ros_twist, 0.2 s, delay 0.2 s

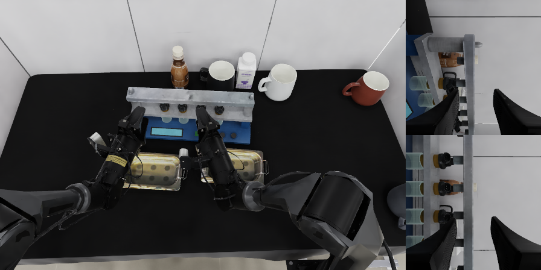R 386 -43 153, 97 25 0, 0 0 100, 43. L 401 110 155, 93 -36 -1, 1 0 100, 42. Camera -1 -10 755, 49 -5 -87, -7 -100 2

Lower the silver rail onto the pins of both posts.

finished: true
